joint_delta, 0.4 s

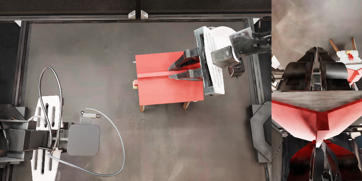R joints -34 -13 30 40 42 118, 149 -90 224, -7 70 -71, -100 -8 1, 10. L joints -4 -15 18 4 72 -3, -3 140 241, 0 -30 -95, 100 0 0, 0. Camera 4 -1 705, 20 1 -98, -1 -100 -1

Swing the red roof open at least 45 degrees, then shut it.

R502499503501498498516
